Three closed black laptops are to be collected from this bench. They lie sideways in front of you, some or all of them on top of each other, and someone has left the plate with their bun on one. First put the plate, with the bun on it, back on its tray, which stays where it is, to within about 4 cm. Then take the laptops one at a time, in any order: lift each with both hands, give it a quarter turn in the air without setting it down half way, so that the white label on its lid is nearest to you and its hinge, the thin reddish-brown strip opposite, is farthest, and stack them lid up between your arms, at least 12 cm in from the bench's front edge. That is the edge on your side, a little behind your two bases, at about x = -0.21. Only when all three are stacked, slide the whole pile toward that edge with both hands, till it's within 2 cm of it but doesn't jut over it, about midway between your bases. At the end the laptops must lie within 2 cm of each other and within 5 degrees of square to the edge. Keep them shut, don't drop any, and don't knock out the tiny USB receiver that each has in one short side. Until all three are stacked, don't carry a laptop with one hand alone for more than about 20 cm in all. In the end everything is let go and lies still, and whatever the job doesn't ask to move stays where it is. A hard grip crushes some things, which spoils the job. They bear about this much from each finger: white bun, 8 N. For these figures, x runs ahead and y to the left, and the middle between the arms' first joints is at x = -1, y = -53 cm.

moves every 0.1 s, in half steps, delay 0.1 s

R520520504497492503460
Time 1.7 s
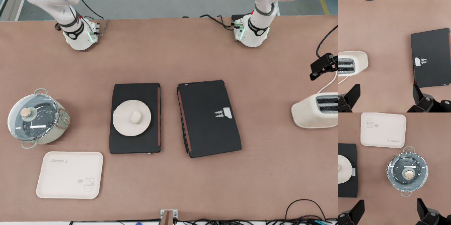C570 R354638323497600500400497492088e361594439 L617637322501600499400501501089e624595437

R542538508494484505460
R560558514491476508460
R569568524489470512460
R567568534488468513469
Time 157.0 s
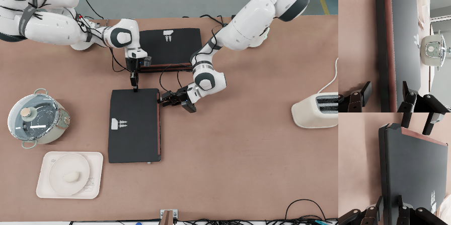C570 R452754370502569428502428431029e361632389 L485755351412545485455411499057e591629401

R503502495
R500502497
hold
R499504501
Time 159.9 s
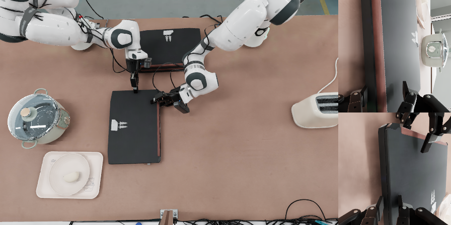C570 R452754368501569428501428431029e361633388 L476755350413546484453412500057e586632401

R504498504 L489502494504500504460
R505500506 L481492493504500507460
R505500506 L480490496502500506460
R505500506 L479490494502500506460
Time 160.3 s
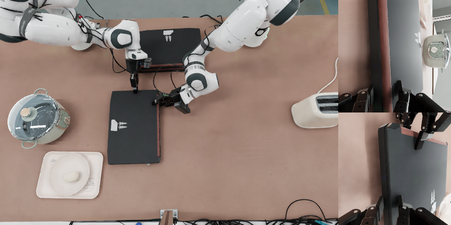C570 R452754368501569428501428431029e361633388 L477757350413547484452412500041e586633401

R505500506 L480490496502500506460
R505500506 L480490496502500506490
R505500506 L480490496502500506490
R505500506 L479490494502500506490
R505500506 L480490496502500506490
R505500506 L479490494502500506490
R505500506 L479490494502500506490
R505500506 L479490494502500506490
R505500506 L480490496502500506490
R505500506 L480490496502500506490
R505500506 L479490494502500506490
R505500506 L482476495502500509490
R505500506 L483464493501500510490
R505502506 L482448492501500513490
R505504506 L478430490500500516490
R505502509500498500525 L478416490500500521490
R505500512500498500525 L478404490500500530490
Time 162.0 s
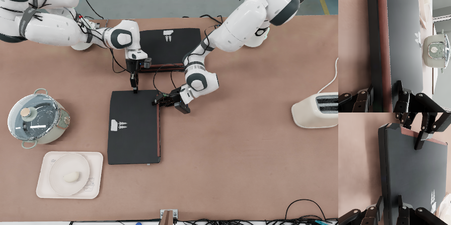C570 R452754368501569428501428431029e361633388 L477757350413547484452412500041e586633401

R503492519500498500525 L476396491498500537490
R491490524503500503518 L478392490497500542462
R462486517504504507515 L488402487497500542466
R439476509505506512510 L497410484496498541467
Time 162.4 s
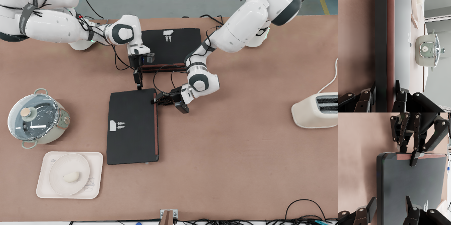C570 R460747371508567427500426432054e360631389 L475752351408536485464407498032e588633400

R422458502505508514510 L501420483496498535469
R415446498505508514500 L504428483500498530470
R414446499505506514500 L504436486500498524471
R418448498512500516500 L508436488506498524471
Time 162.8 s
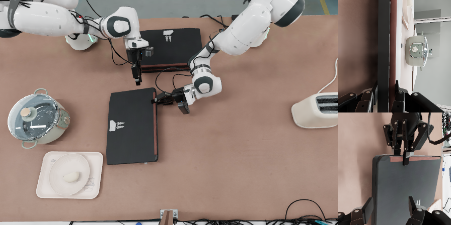C570 R458734371509568427500426432063e352627393 L476750350405528485472404498029e590633399

R422450497517494517500 L513434488510498526490
R428458494520492517500 L518434490514500528490
R433462490527486516500 L529434490519500531490
R438466490534480518500 L537436494526502533490
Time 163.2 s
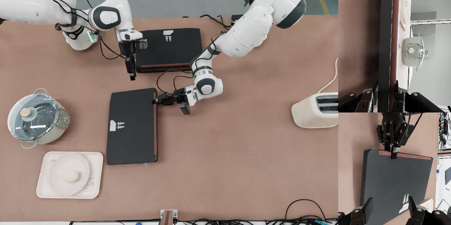C570 R454722371511570430507429430063e340622400 L477749349404524484477403496029e591634397

R447472488541476517500 L544436498530504534490
R456478486546474513500 L549436502532504536490
R464488481549472510500 L551438506531506532490
R472496477552472507500 L550440509528508529490
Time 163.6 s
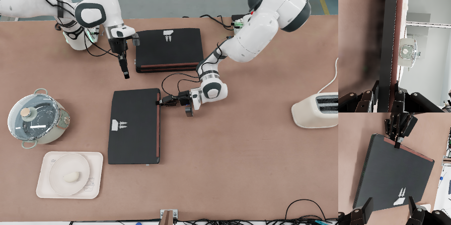C570 R448712368514579440525439425063e325622407 L482748348402515486486402487029e595636394

R476506473552470507500 L546442510523510523490
R480512472553470506500 L542444511519510518490
R483520469553470506500 L534446515516510515490
R483530469551472506500 L526446517516508515490
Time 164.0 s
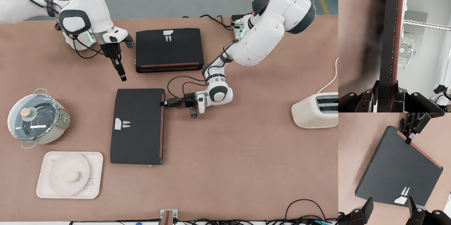C570 R445706363518589458542454421063e316630407 L487747346401511489491402483029e599637392

R484538476542480505500 L520446520515508514490
R487542485539484508500e506540468 L516446521515506514490
R491544492538486507500e513534467 L516446521515506514490
R492542494536486508500 L514446522515506514490
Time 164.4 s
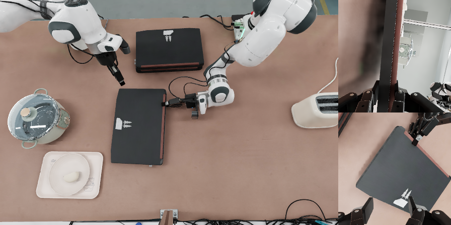C570 R443705358520594473554466423063e314635405 L488747346401511490491402482029e600636392

R492540491534488508500 L514446522515506514490
R489540491534488508500 L513450521513506512490
R489542494535488506500 L509456519508504509490
R490544495534490505500 L502462517502504506490
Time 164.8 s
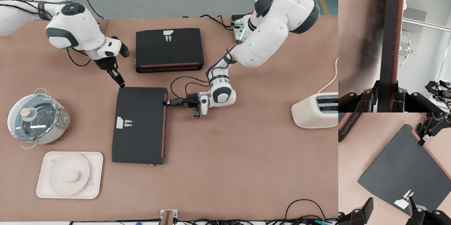C570 R443704355519596481561473425063e315637403 L491744347401507492495403476029e602635392

R492546499530494503500 L495470512
R493546507525498504500 L491480505
R494548511524500503500 L492490499
R493546514522502504500 L495498494
